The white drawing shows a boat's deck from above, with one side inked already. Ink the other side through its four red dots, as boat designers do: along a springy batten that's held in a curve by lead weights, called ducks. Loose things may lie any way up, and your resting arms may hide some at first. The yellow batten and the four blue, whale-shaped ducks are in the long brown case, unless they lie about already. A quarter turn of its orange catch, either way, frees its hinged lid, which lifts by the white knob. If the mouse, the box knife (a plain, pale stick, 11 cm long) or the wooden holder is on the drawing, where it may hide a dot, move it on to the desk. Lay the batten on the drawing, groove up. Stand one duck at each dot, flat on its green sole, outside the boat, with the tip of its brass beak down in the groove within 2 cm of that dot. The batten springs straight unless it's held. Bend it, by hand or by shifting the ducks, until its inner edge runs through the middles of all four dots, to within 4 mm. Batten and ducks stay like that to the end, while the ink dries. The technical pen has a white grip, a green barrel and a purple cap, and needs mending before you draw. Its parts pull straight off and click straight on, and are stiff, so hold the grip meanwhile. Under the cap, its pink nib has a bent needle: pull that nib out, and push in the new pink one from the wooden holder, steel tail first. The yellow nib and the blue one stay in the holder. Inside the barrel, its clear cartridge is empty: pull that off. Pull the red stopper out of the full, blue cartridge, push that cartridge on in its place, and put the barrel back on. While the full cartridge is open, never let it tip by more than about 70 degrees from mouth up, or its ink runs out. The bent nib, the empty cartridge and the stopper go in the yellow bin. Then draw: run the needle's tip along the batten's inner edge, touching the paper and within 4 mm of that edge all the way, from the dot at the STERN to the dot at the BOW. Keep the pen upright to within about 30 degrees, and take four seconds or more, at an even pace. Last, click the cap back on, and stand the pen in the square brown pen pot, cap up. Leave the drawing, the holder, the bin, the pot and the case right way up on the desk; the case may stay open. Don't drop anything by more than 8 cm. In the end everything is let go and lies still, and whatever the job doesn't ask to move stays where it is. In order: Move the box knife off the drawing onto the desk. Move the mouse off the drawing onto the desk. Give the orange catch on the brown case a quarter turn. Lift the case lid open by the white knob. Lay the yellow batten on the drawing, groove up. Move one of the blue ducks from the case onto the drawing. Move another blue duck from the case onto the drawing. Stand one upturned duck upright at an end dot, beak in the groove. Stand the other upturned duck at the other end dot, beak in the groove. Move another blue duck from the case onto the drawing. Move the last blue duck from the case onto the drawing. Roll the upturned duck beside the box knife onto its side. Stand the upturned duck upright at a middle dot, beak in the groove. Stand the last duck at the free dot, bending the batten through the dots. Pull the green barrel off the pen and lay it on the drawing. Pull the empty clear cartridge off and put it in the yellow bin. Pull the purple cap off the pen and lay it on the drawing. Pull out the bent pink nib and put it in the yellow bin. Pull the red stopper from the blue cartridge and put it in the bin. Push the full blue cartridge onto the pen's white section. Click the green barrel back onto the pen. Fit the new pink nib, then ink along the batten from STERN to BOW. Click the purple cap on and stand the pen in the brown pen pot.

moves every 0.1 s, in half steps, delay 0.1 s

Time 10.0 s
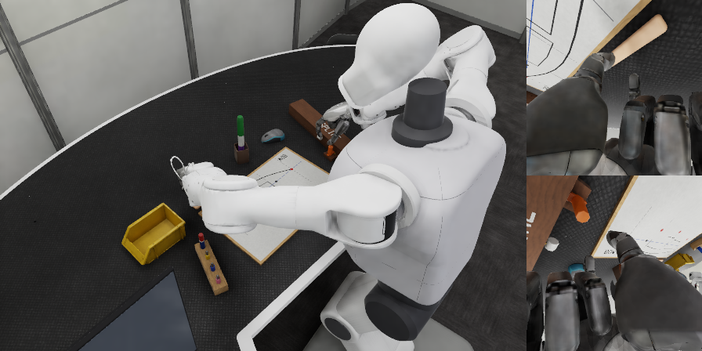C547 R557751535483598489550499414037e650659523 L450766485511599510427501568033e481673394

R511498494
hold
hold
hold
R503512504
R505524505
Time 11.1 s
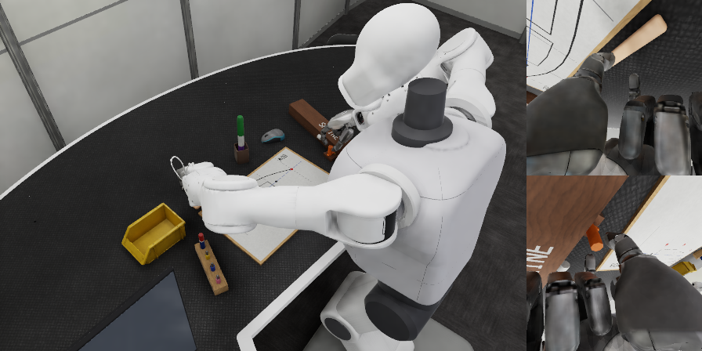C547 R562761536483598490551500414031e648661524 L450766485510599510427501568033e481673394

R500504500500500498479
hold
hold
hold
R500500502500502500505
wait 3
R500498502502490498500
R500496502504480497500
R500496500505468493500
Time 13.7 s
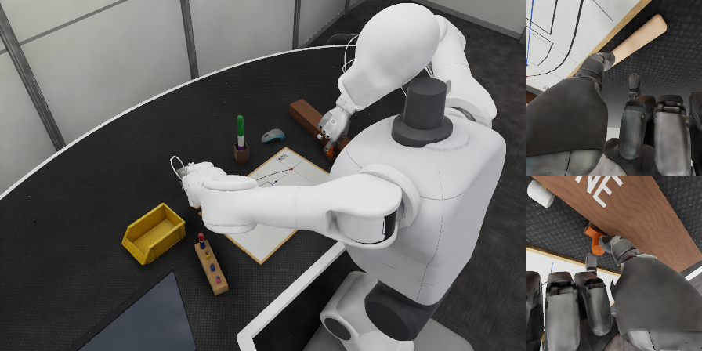C547 R564763536494597524585493552016e625652528 L450766485510599510427501568033e481673394

R496498499502490502514e465478497
R496500501500498502509
hold
hold
hold
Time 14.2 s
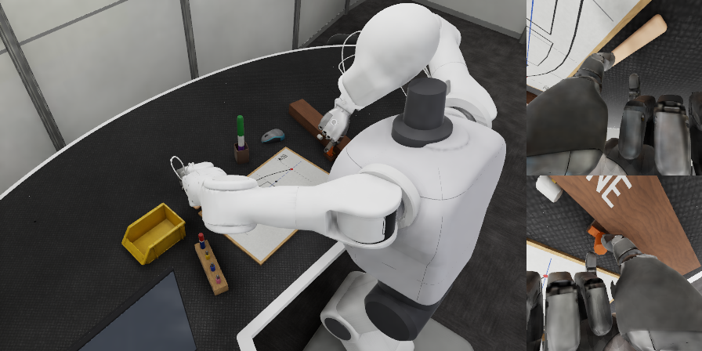C547 R563762536490596524581493558022e621649527 L450766485510599510427501568033e481673394

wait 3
R500488500
R500476500
R498462502498508500508
R497452506496516503508e509460491
R490460515493542511507e523472493
R483470522488564518500
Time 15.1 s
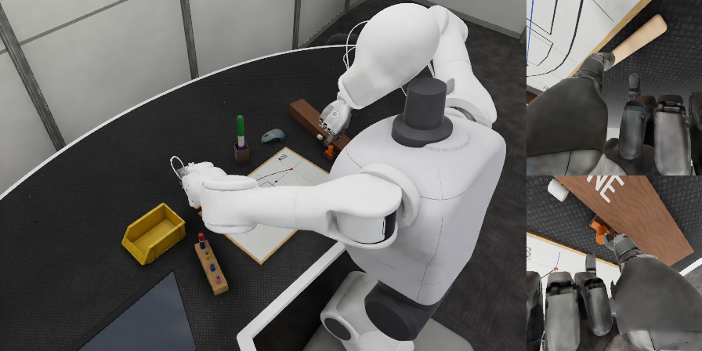C547 R562754537491597523588497548028e625644526 L450766485510599510427501568033e481673394

R487476524486570518500
R485476524486570518500
R485486526486572516500
R485494526486572514500
R485506524486572504500
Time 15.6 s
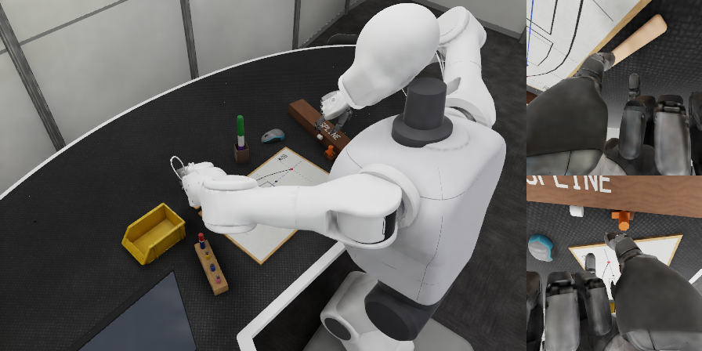C547 R557748543488598518597515481030e636646525 L450766485510599510427501568033e481673394

R483516524485572494500
R485520522485566492500
R487524520485560492500
R488522516487548494500
R490516513491538495500
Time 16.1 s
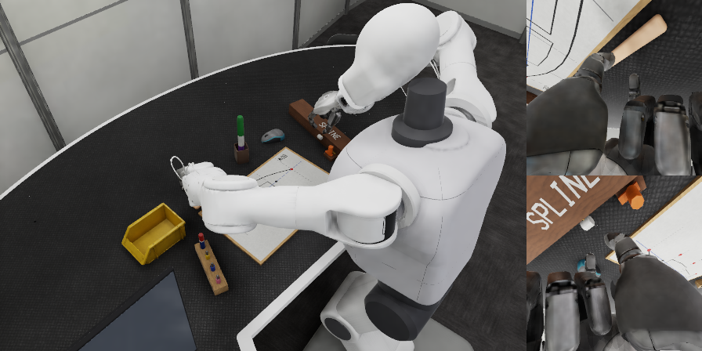C547 R553753550501600507566505425030e632649527 L450766485510599510427501568033e481673394

R493510509496526497500
R497508504496516497500
R498504502498508498500
hold
hold
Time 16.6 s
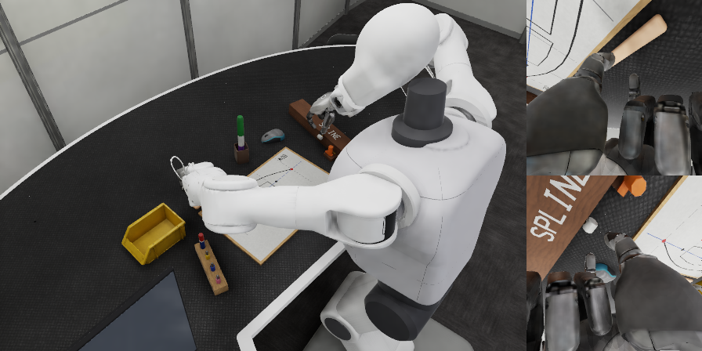C547 R551755553505600503552500414030e627652527 L450766485510599510427501568033e481673394

hold
R504512499
R508522501
R511534505
R513542506
R508534503
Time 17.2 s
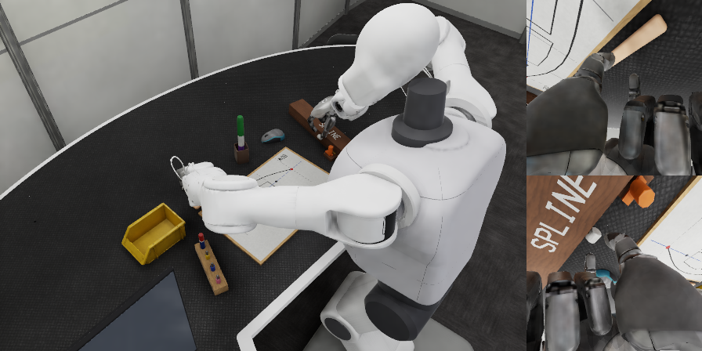C547 R553761553504600503552500414030e626654528 L450766485510599510427501568033e481673394

R504524501
R502512502498500500478
R500504500498500500478e490494499
R500500500500500500493e490492499
R500500500500500500495
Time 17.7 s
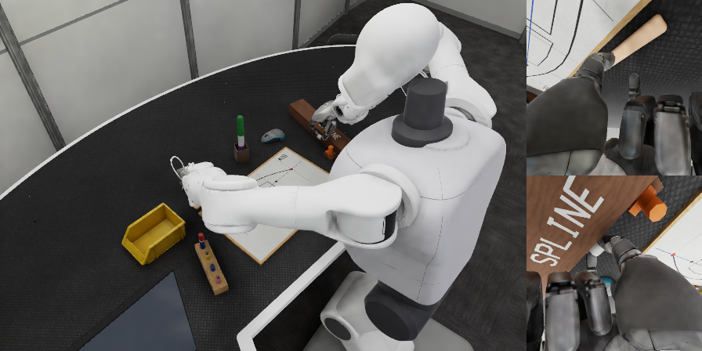C547 R554765554504600503552500414017e624656528 L450766485510599510427501568033e481673394

R500500500500500500495
R500500500500500500495
R502500500500500500505
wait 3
R504492501496500503500
R506482503495500507500
R515470508492500513500
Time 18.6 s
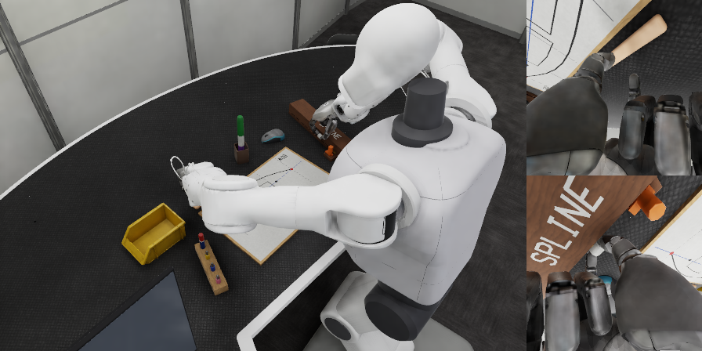C547 R555763554502600501552500415017e626655528 L450766485510599510427501568033e481673394

R522462513490500517500
R529462518490500515500
R535462522492500513500
R542468525495500509500
R544472528
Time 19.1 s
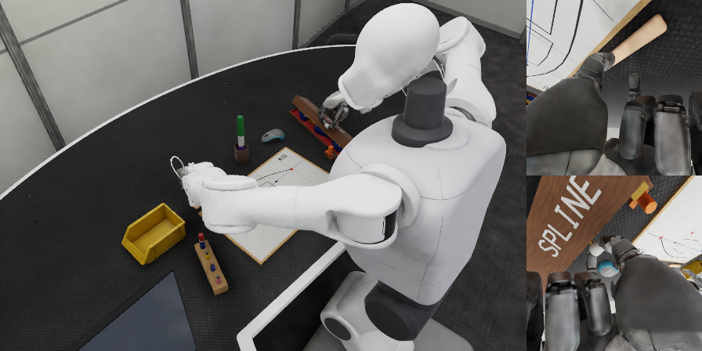C547 R562753559489599493552500415017e641653525 L450766485510599510427501568033e481673394

R548482530498500502500
R548490530497500504500
R548498530
R550506530498500502500
R541510523
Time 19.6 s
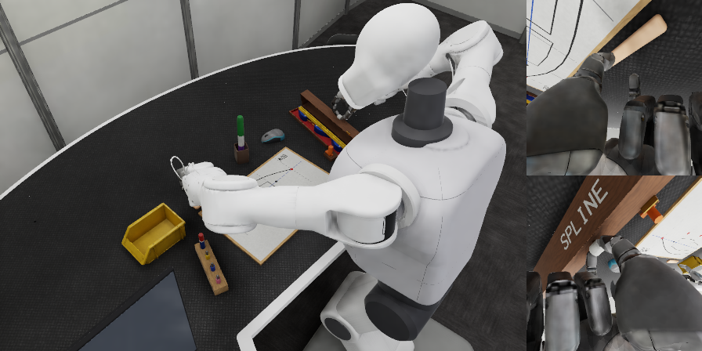C547 R575750567486599491552500415017e652654522 L450766485510599510427501568033e481673394

R529510518498500502500
R522510513
R517510510
R509504507498500502520
R500500502498500502520
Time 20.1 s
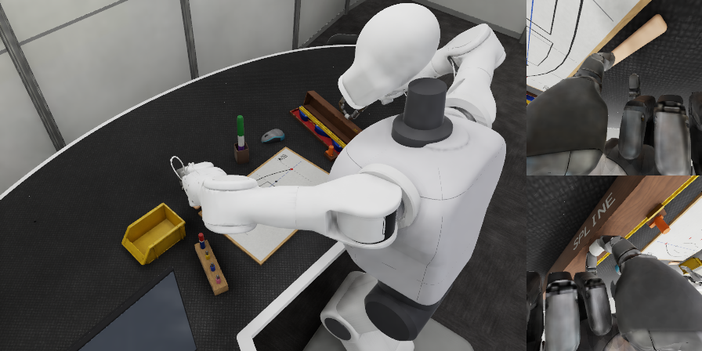C547 R582753571485598490552499415019e654656521 L450766485510599510427501568033e481673394

R498500500500500500510
hold
hold
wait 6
R500488500
R500478500
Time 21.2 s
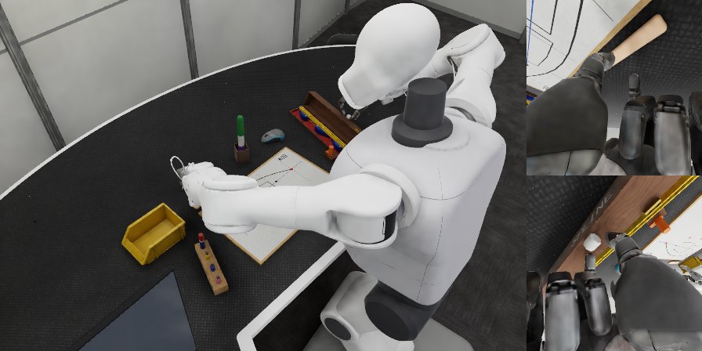C547 R582753571485598489552499415031e654656521 L450766485510599510427501568033e481673394

R496470497500510500500
R491464495500520500500
R480486489498546500500
R471508480498568498500
R469514476497572496500
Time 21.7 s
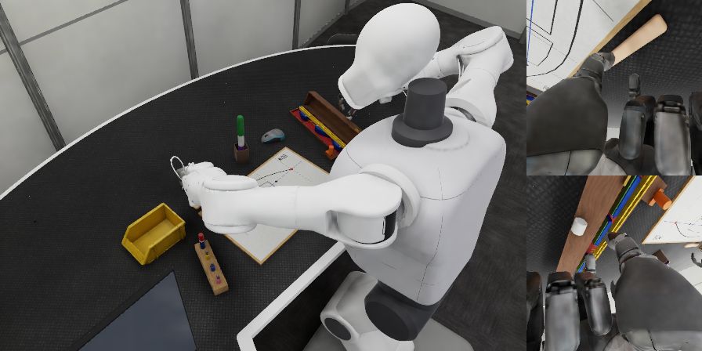C547 R578747570482598493527498404031e656655519 L450766485510599510427501568033e481673394

R467514476497574496500
R464516475497574496500
R463512479499574496500
R465512480501576496496e290442486
R467514478501578494500e312470469
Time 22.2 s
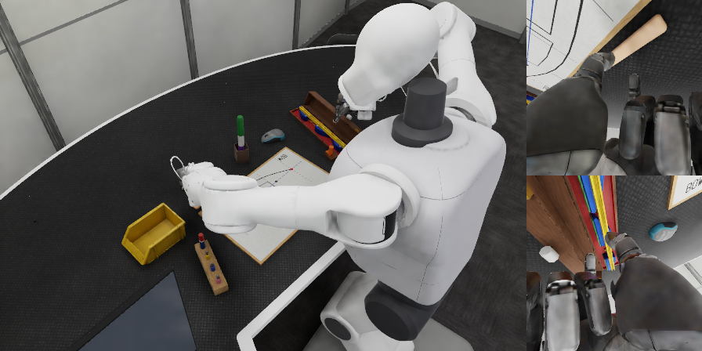C547 R570751564483598501462495408031e625641524 L450766485510599510427501568033e481673394

R469512480501566496500e350488464
R473510481499552496500e384498463
R483506490500530498500
R489502495502518500500
R496502497500508500500
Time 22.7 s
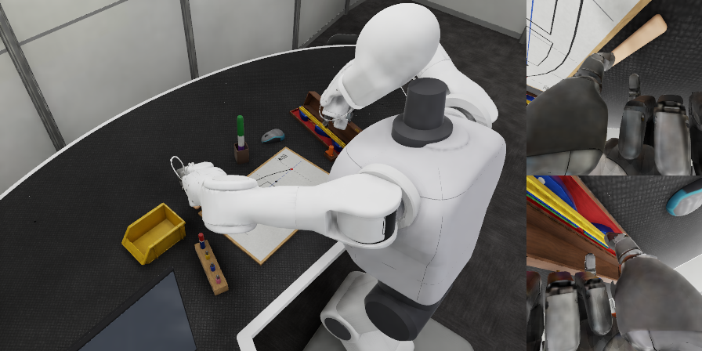C547 R564753560488599508424496435030e595638518 L450766485510599510427501568033e481673394

hold
Re491498495
Re491498495
hold
hold
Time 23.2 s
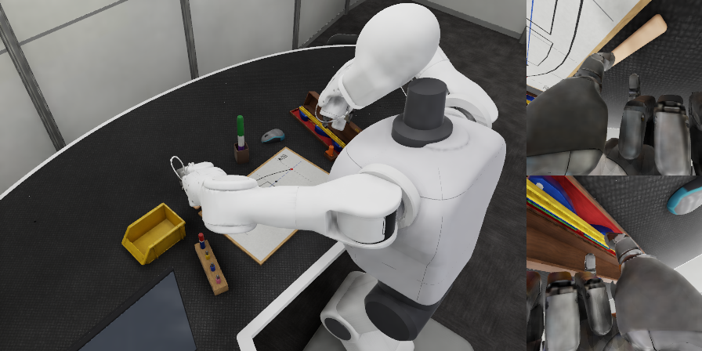C547 R564754560488599508423496436030e593638517 L450766485510599510427501568033e481673394

hold
hold
hold
hold
hold
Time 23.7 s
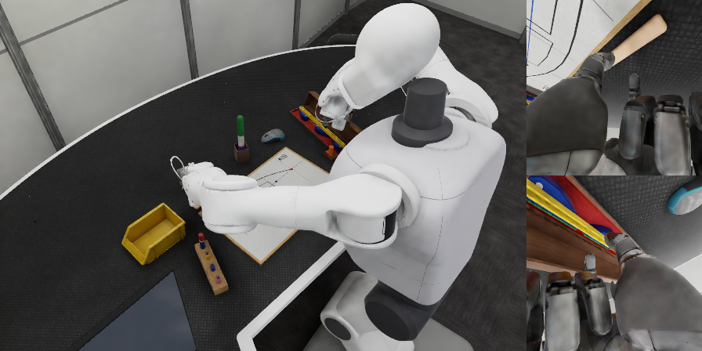C547 R564754560488599508423496436030e593639517 L450766485510599510427501568033e481673394

R502514502
R506528503
R509542505
R509550505e469538496
R506540501e464528487
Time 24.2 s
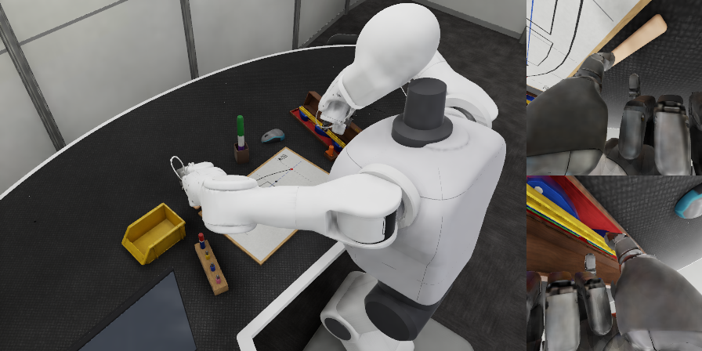C547 R565760561488599508423496436030e592644518 L450766485510599510427501568034e481673394

R500528500
R502516500500502500471
R502504500500502500471
R500500500500500500494
R500500500500500500494
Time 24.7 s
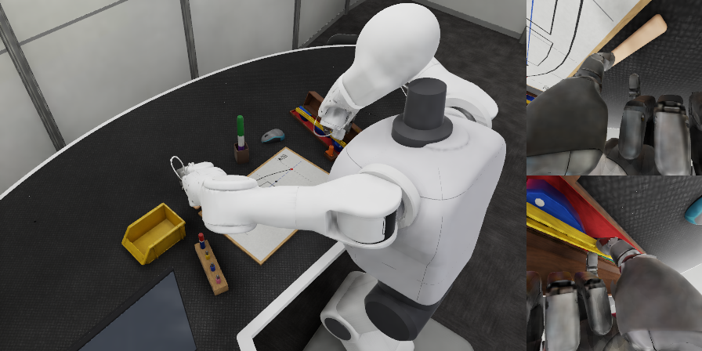C547 R565765561488599508423496437008e587648517 L450766485510599510427501568034e481673394

R502500500500500498494
hold
hold
hold
hold
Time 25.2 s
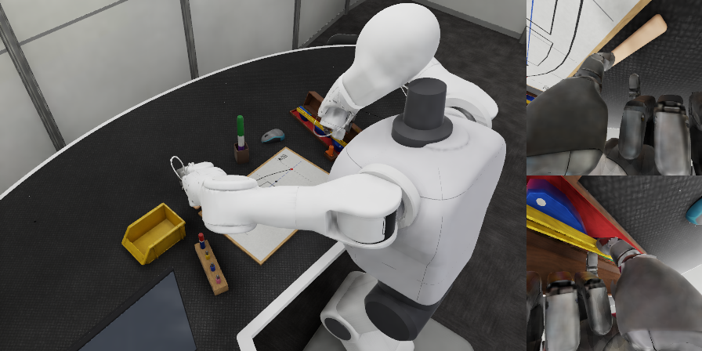C547 R565765561488599508423496437008e587647516 L450766485510599510427501568034e481673394

hold
R496488499
R494474497
R482460484500498500494
R472452473500494500494e469452462
R458458455502482500494e457452449
R448466440502470500494
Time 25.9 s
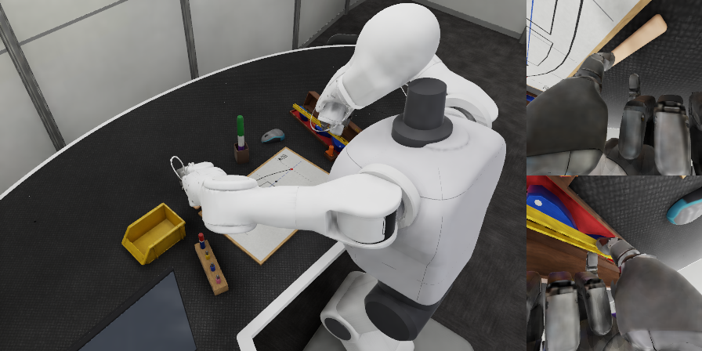C547 R560757556488599508425496433008e583639511 L450766485510599510427501568034e481673394

R442480427500450500494
R436492416500430500494
R436500412500426500494
R436502414500426500494
R434506416500426500494
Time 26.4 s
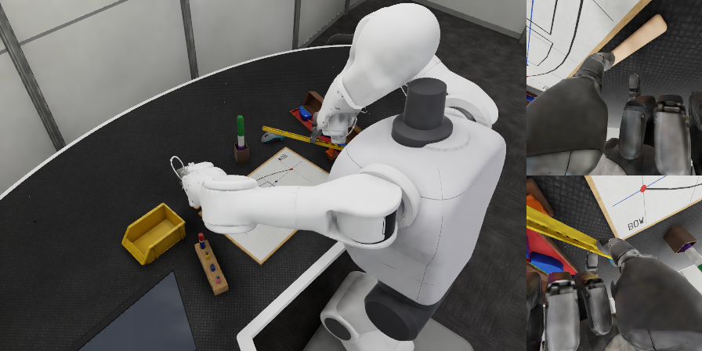C547 R543753534486599500474497404008e576633502 L450766485510599510427501568034e481673394

R434508416500428500494
R436512416500428500494e487510490
R434514416500426500494e492514499
R433516420500434500494
R431518418500438498494
